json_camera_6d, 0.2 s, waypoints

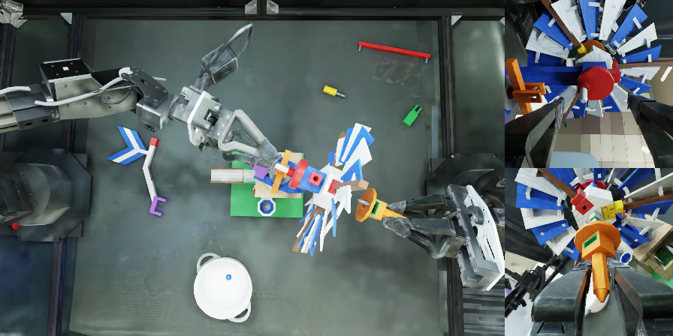R 191 67 423, -96 -21 19, 28 -58 77, 13. L 24 -12 426, 91 42 -2, 3 -10 -99, 59. Camera 694, -2 -9 -100
{"right": {"position": [0.191, 0.067, 0.423], "rotation": [0.058, -0.789, -0.612, 0.277, -0.576, 0.769], "gripper": 0.013}, "left": {"position": [0.024, -0.012, 0.426], "rotation": [0.419, -0.902, 0.104, 0.030, -0.101, -0.994], "gripper": 0.059}}

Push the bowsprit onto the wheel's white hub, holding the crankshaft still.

{"right": {"position": [0.186, 0.065, 0.422], "rotation": [0.060, -0.788, -0.613, 0.277, -0.577, 0.769], "gripper": 0.000}, "left": {"position": [0.024, -0.012, 0.426], "rotation": [0.418, -0.902, 0.104, 0.030, -0.101, -0.994], "gripper": 0.060}}
